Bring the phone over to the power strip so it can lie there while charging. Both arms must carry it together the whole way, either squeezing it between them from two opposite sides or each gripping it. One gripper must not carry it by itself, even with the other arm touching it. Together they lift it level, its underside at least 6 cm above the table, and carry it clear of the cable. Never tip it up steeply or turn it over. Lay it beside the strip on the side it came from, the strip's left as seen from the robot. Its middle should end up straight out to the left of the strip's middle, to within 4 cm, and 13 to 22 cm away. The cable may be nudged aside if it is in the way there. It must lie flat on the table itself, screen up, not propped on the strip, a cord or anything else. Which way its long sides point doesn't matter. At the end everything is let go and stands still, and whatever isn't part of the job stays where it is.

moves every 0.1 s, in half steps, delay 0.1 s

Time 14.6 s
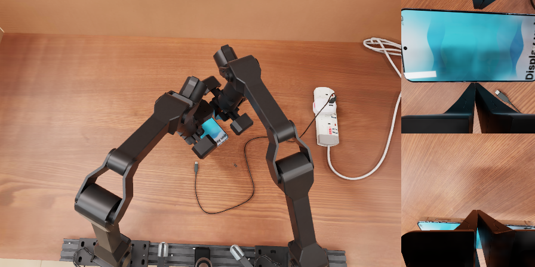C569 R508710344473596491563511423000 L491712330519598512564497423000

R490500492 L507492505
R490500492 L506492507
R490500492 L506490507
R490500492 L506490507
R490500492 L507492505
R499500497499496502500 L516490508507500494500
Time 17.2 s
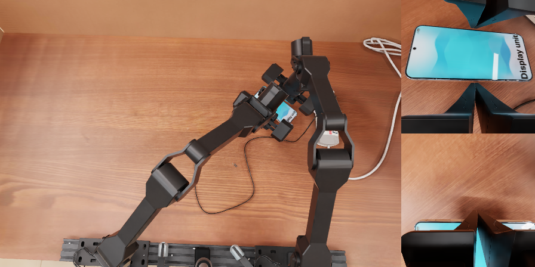C569 R563722368496598518576515436000 L550722352538582542575499434000

R492532497 L502524505
R492524497 L502512505
R491520497 L502508505
R491516495 L502504505
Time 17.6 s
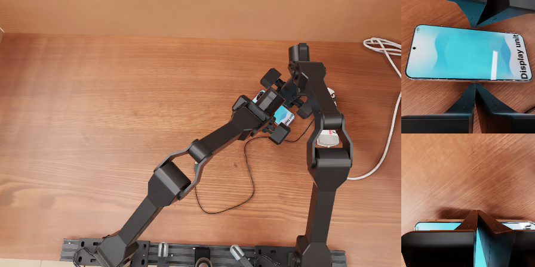C569 R563728368496598518576515436000 L550728352538582542575499434000

R493514495 L502502505
R493512495 L502500505
R493510495 L502498505
R493508495 L503494503
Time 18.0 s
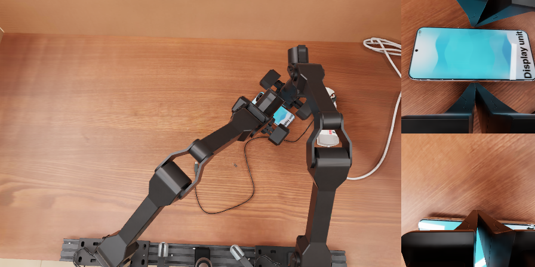C569 R563729368496598518576515436000 L549730352538582542575499434000

R493506495 L503492503
R493504495 L503490503
R493506495 L503490503
R494506493 L503492503
R493504495 L503490503
R494506493 L503490503
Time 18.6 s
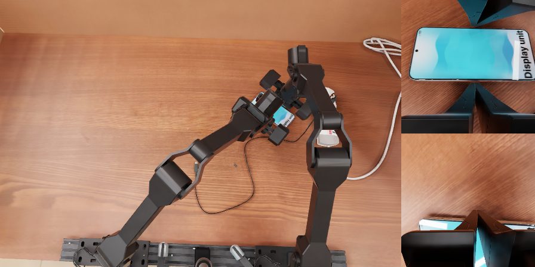C569 R563730368496598519576515437000 L549730352538582542576499434000

R493504495 L503492503
R493506495 L503492503
R493504495 L503490503
R496506499 L500490500
R499506502 L498492495
R504504508 L495490492
R507502511 L491492488
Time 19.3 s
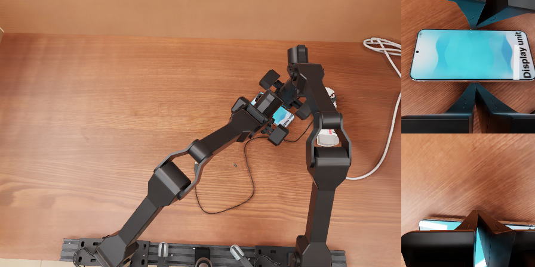C569 R562730368494598517576515437000 L549729351539581543576499434000

R509496510 L490490492
R509492510 L492492493
R502478505 L490476492
R497466503 L485462488
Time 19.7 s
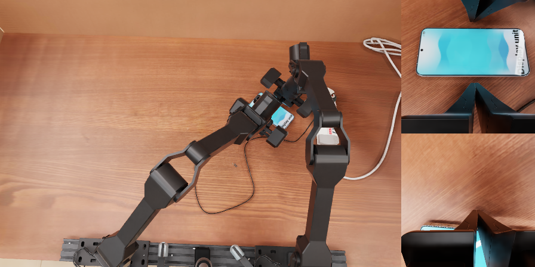C569 R564729370494599516576515437000 L547727349539581544575499434000

R480448497500500500540 L470442478500500500540
R466432494501500498540 L459428468500500500540
R458428491501500498540 L451426465500500500540
R461432490500502500540 L451430465500500500540
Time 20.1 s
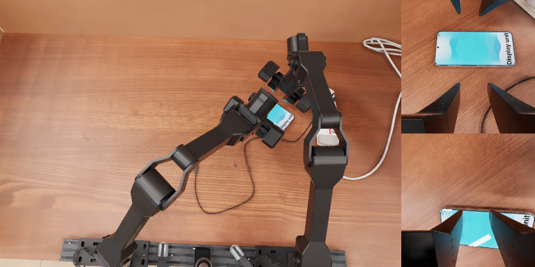C569 R559718369494599516577515438039 L541716345539581544576499435039

R471452492500502500538 L463450474500500500538
R482470496500500500527 L475468480500500500526
R492488499500500500505 L489486490
L494494498
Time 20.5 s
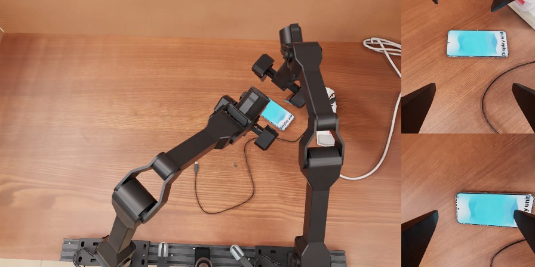C569 R553709368495598516576515437087 L535707341539581544576499435087

L500498500
hold
hold
hold
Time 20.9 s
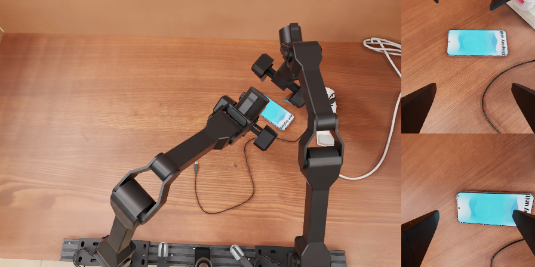C569 R553709368495599516576515437086 L534707340539581544576499435086

hold
hold
hold
hold
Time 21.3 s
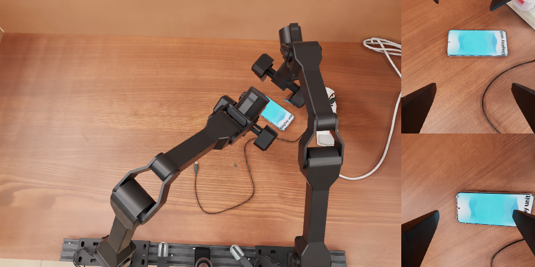C569 R553709368495599516576515437086 L534707340539581544576499435086

hold
hold
hold
hold
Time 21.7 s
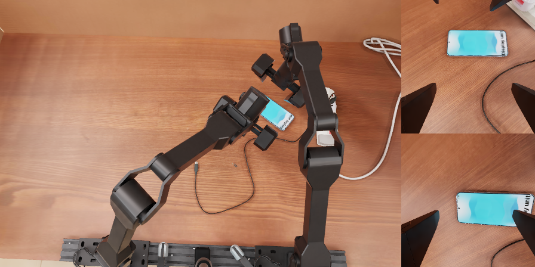C569 R553709368495599516576515437086 L534706340539581544576499435086

done
